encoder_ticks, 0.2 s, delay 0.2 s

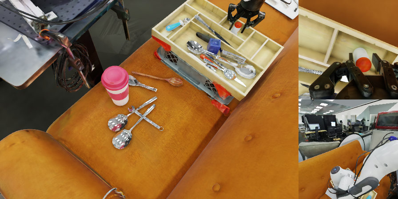R joints 41 83 -10 -58 18 138 103, 584 404 150, -4 1 -100, 98 19 -4, 45. Camera 611 -325 730, -25 38 -89, 85 53 -1
2515,2993,1934,1392,2257,3617,3224,45

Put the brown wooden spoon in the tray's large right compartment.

2521,2844,1937,1229,2245,3625,3172,45
